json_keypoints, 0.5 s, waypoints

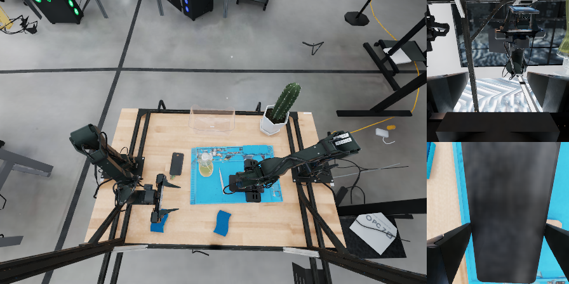R -86 -141 98, -1 19 -98, 100 0 -1, 76. L -171 165 192, 1 -100 0, 100 1 2, 80. Camera -247 24 929, 41 0 -91, 2 -100 1
{"right": {"points": [-85.4, -163.0, 215.6, -133.9, -140.5, 98.0, -38.1, -140.7, 97.5]}, "left": {"points": [-172.6, 285.4, 191.9, -121.7, 165.9, 193.1, -221.3, 165.0, 191.2]}}

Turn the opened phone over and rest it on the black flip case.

{"right": {"points": [-73.3, -159.2, 178.7, -114.9, -159.3, 59.2, -34.7, -160.1, 58.2]}, "left": {"points": [-172.5, 285.4, 191.9, -121.3, 166.0, 193.1, -221.1, 164.9, 191.3]}}
